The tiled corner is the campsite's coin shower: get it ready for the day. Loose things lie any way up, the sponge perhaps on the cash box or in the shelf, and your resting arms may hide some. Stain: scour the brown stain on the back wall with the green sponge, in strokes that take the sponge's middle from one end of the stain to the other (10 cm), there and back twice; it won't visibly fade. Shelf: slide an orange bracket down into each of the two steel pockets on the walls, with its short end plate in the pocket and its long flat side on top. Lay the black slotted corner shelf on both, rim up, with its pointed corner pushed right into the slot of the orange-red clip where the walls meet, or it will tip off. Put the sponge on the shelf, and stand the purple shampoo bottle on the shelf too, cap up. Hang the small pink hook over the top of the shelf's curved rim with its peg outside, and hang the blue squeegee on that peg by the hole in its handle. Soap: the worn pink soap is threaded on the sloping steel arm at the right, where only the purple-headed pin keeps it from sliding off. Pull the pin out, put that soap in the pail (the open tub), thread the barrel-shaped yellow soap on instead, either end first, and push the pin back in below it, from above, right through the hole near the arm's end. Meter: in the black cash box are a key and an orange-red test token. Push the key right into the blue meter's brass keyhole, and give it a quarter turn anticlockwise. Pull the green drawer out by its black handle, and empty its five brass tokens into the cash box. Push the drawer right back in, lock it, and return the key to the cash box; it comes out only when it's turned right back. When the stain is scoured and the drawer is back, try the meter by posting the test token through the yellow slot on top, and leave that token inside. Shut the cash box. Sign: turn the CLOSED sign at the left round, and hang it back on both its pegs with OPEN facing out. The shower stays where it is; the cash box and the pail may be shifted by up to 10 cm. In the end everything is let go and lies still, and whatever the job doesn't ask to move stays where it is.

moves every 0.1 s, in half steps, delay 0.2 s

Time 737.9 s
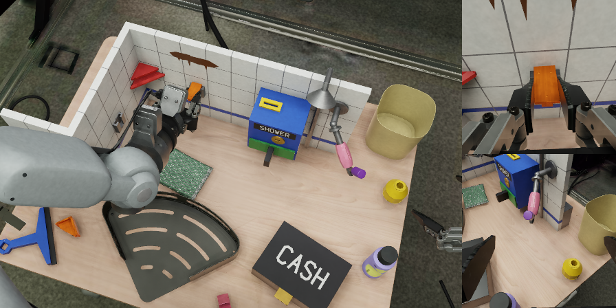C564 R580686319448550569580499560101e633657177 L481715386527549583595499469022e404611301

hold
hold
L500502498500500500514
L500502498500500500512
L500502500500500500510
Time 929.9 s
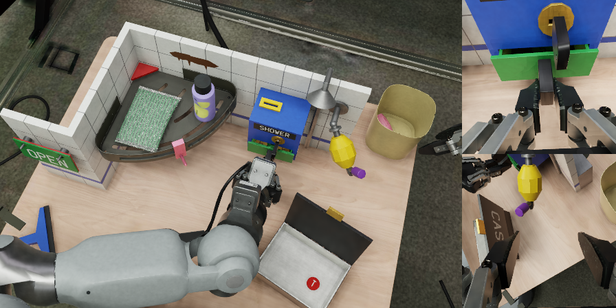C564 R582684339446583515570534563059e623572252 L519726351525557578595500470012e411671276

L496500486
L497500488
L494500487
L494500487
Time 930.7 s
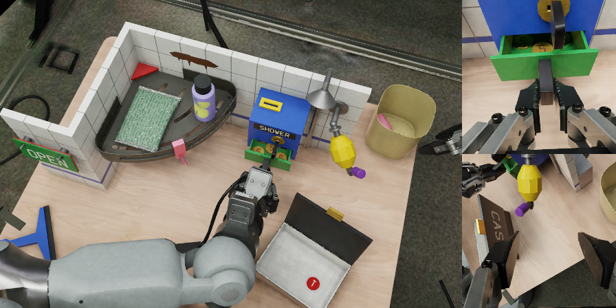C564 R582684339446583515570534563059e623572252 L517726346525557578595500470012e409670275

L496500486
L496500486
L494500487
L494500485
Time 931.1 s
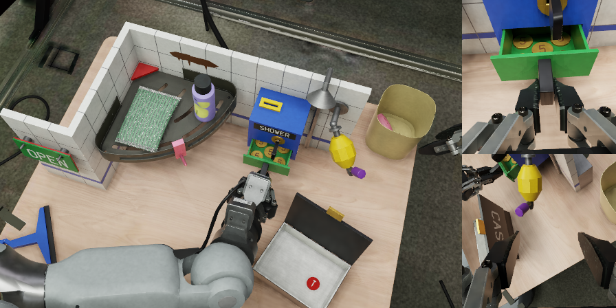C564 R582684339446583515570534563059e623572252 L516726344525557578595500470012e408670273

L494500487
L496500486
L496500486
L496500486
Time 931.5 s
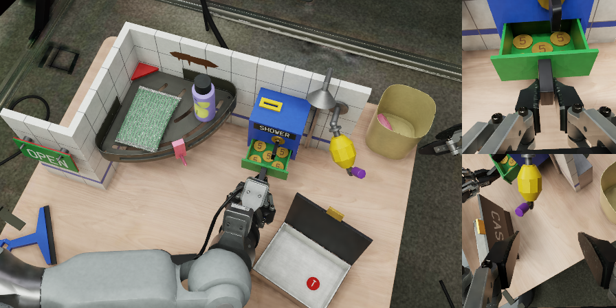C564 R582684339446583515570534563059e623572252 L515726342525557578595500470012e407670273

L494500487
L494500485
L496500486
L497500492
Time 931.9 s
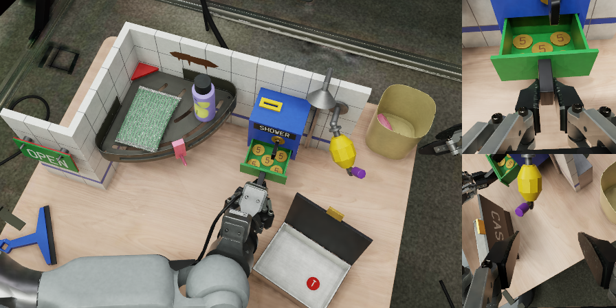C564 R582684339446583515570534563059e623572252 L515726339525557578595500470012e406669272

Le497502490
Le497502490
hold
hold
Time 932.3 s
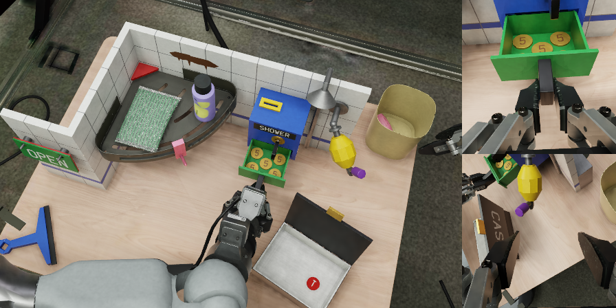C564 R582684339446583515570534563059e623572252 L514726338525557578595500470012e406669270

hold
L493498473
L483498444
L466498431498512504490
L454494437499522506490
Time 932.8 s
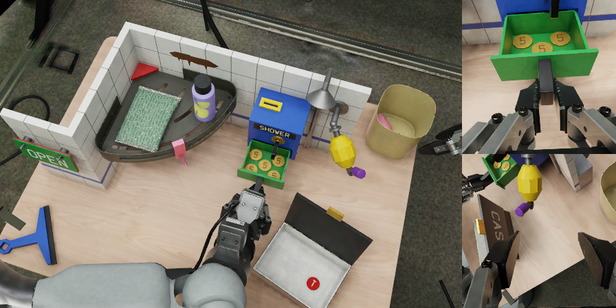C564 R582684339446583515570534563059e623572252 L513726335524557579595500470012e404668269

L436486453501532510490
L431482458502540514490
L432482470506542515490e430348488
L447484474506544515490
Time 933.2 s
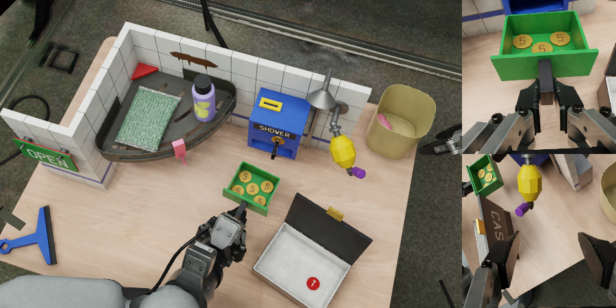C564 R582684339446583515570534563059e623572252 L503724323536559573588505452012e391651266

L460488483508542515490
L469486494510540513490
L477490497512540513490
L480490502514540513490
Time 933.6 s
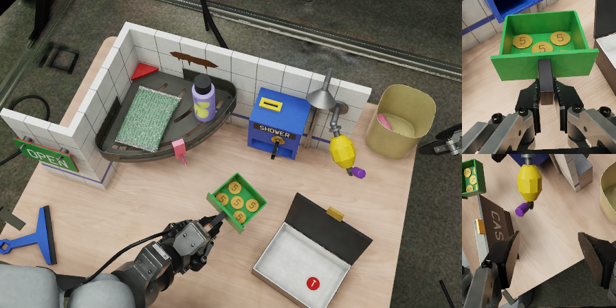C564 R582684339446583515570534563059e623572252 L494721317552560561567516427012e381624264

L489490505514540513490
L491490509514542513490
L497490510513542511490
L498490514515540510490
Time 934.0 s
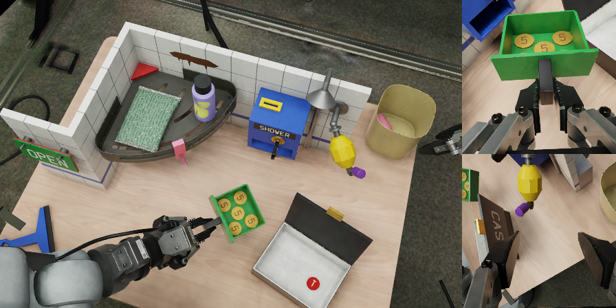C564 R582684339446583515570534563059e623572252 L492720315564561547539527412012e380612263

L502490514515540510490
L504490516515540510490
L508488517515540510490
L512488515515540510490
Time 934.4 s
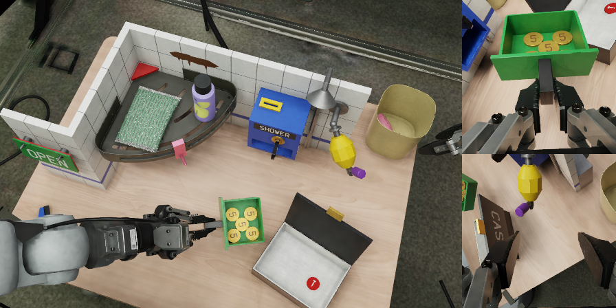C564 R582684339446583515570534563059e623572252 L493719315572562531507538408012e380609263

L518488514515540508490
L522488514513540509490
L524488515513540509490
L528486515513542507490
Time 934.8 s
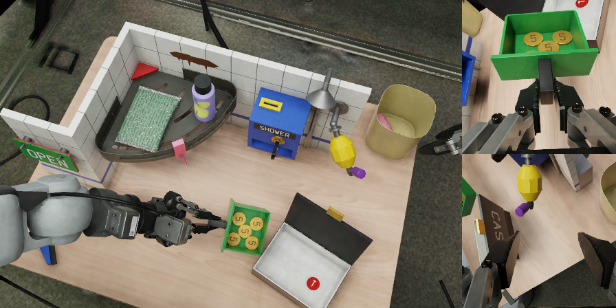C564 R582684339446583515570534563059e623572252 L496718315573567511471545416012e380615265

L534488514513542507490
L540488515513540509490
L550488512513542509490
L555486510511542507490e548592549
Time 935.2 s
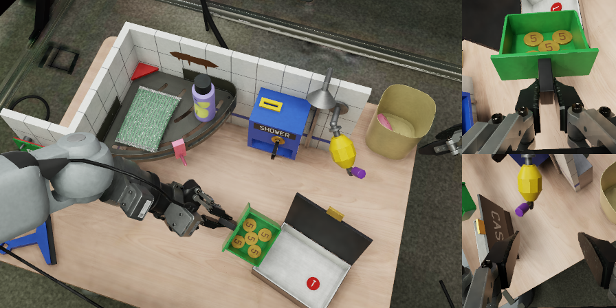C564 R582684339446583515570534563059e623572252 L500717316570571495446548431012e383626269

L561486509511542507490e561592555
L566488510511542507490
L567488508509542507490
L565490506509542509490
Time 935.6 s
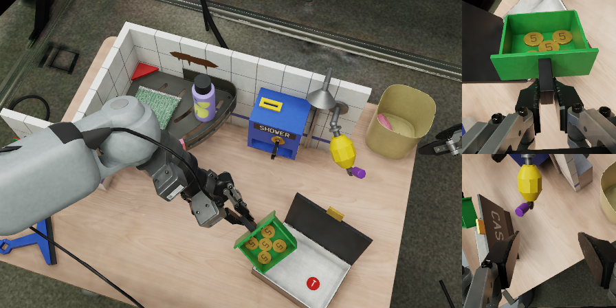C564 R582684339446583515570534563059e623572252 L511716315560577479424547456012e393643279

L539492508506524503490
L515494508502506500490
L497500506
hold
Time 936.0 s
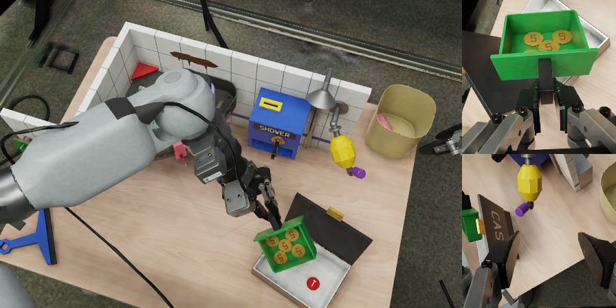C564 R582684339446583515570534563059e623572252 L520715316551581471414545477012e407652291

hold
hold
hold
hold
hold
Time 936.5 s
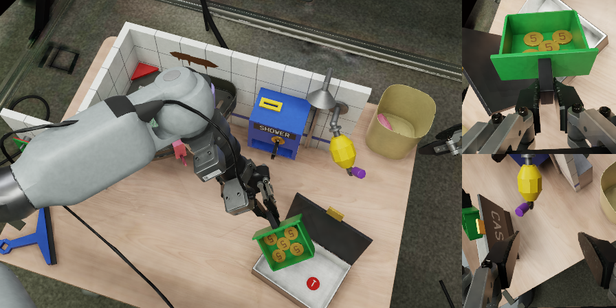C564 R582684339446583515570534563059e623572252 L520715316550581471414545476012e406652291

hold
L504500500521500490490
L508500501542500481490
L503500488546502481490
L506500481546502481490
L506504479546502481490
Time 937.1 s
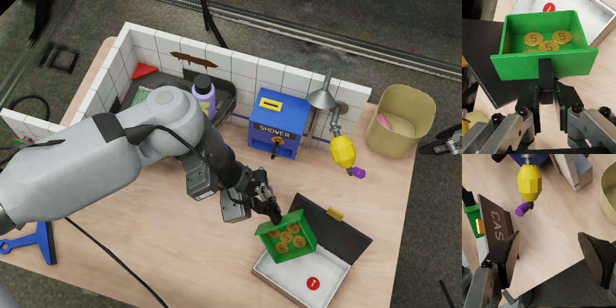C564 R582684339446583515570534563059e623572252 L521715319558581488418556486012e400650285

L505506473544502479490
L500508468540502481490
L496512464538502483490
L493510459534502484490
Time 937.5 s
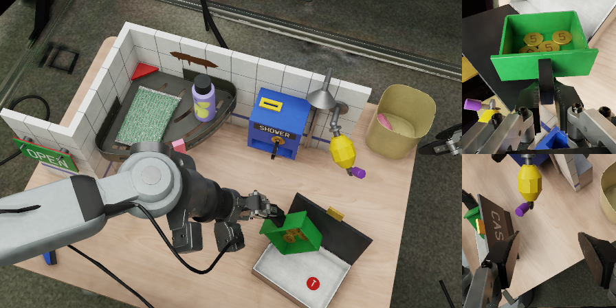C564 R582684339446583515570534563059e623572252 L523715318569570516428569509012e390644272

L488512453531502486490
L487512455531502488490
L487514455529502489490
L487516455529502487490
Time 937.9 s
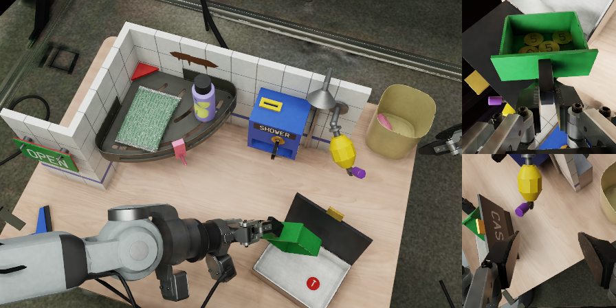C564 R582684339446583515570534563059e623572252 L521716314577554534436571530012e384638265

L485518459529502487490
L485520459529500489490
L485516461531500488490
L487518461531500486490
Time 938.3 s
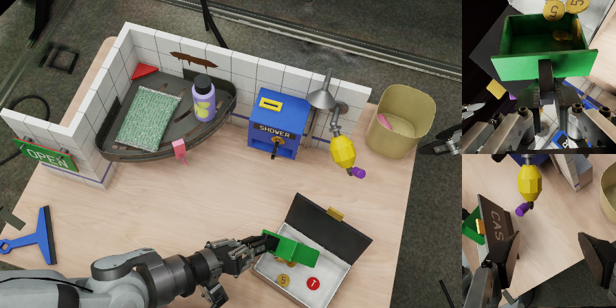C564 R582684339446583515570534563059e623572252 L519717307582534547444567549012e383639260

L484522466531500488490e507546453
L484524464529500489490e509552443
L482522470531500488490
L488518483517500494490
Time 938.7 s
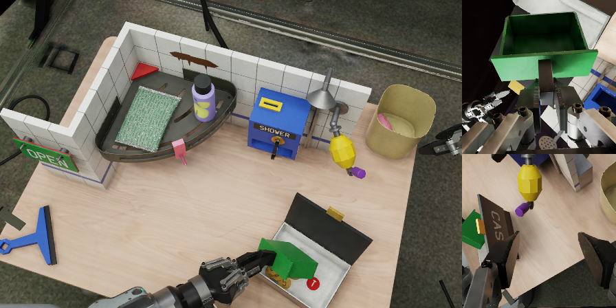C564 R582684339446583515570534563059e623572252 L517718300584515551451560563012e384646254

L492514497e501510478
hold
hold
L500498496
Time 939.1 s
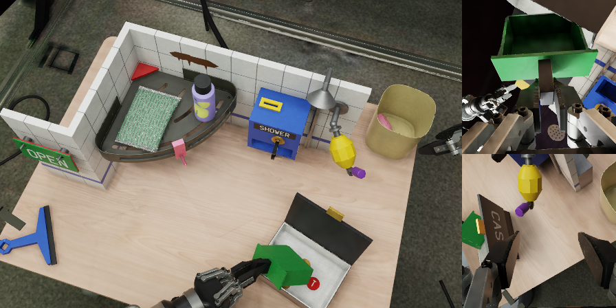C564 R582684339446583515570534563059e623572252 L515721298585507553453555569012e386652247

L502498496
hold
hold
hold
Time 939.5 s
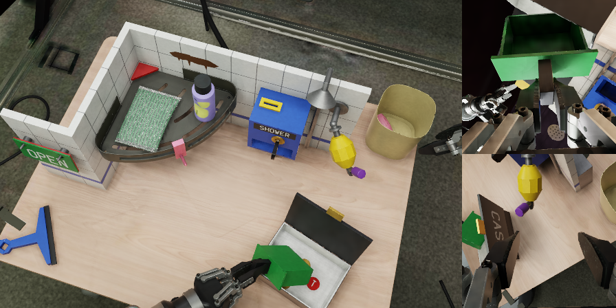C564 R582684339446583515570534563059e623572252 L515721298585507553453555569012e385650247

L502476504494500503490
L505452509489500505490
L513452525469500512490
L520468536452502518490e479436531
L525460545452502518490e488444532
L524458548454500517490
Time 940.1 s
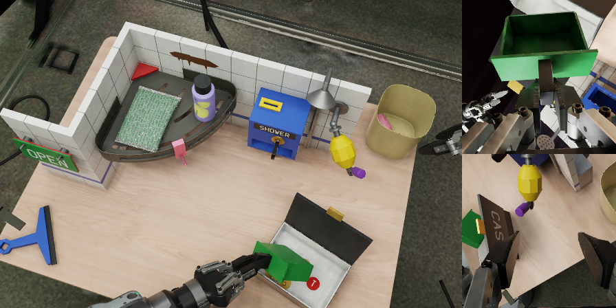C564 R582684339446583515570534563059e623572252 L516718301583524550447563557012e382643251

L524460548454502519490
L524462552454502519490
L508460549459492511490
L489462546462484504490
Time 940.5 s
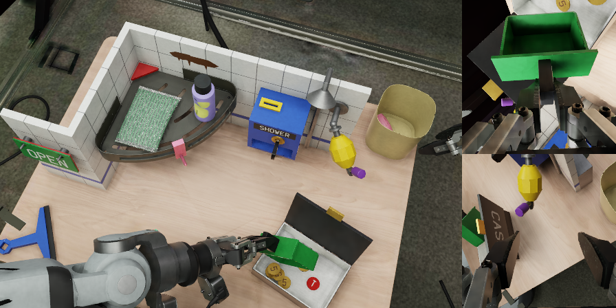C564 R582684339446583515570534563059e623572252 L519714308577555533436571529012e381636258

L454480523470474498490
L431484516481464490490
L424502489481464490490
L431504482481464490490
